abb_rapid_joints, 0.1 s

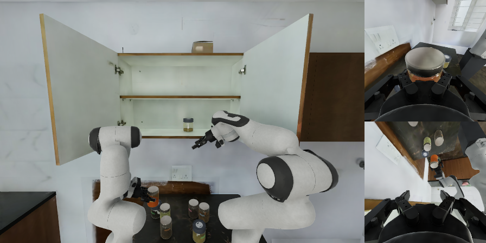R joints 12 -50 -4 -145 50 119 55, 368 -93 629, 31 76 -56, -94 34 -6, 85. L joints -17 2 33 -155 -80 113 109, 395 194 249, 25 -86 -44, -96 -29 1, 78. Camera -577 21 919, 99 -3 -14, -3 -100 0
T_ROB_R: MoveAbsJ [11.6,-49.5,-3.9,-144.8,50.3,118.9,55.1], vmax, fine, tool0;
T_ROB_R: g_MoveTo 84.9;
T_ROB_L: MoveAbsJ [-17.5,1.9,33.4,-155.4,-80.1,113.2,109.4], vmax, fine, tool0;
T_ROB_L: g_MoveTo 78.0;

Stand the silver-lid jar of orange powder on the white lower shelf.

T_ROB_R: MoveAbsJ [16.2,-46.2,-9.6,-151.2,53.8,117.8,44.5], vmax, fine, tool0;
T_ROB_R: g_MoveTo 85.0;
T_ROB_L: MoveAbsJ [-19.5,-20.8,28.1,-160.2,-73.3,122.0,90.6], vmax, fine, tool0;
T_ROB_L: g_MoveTo 50.6;
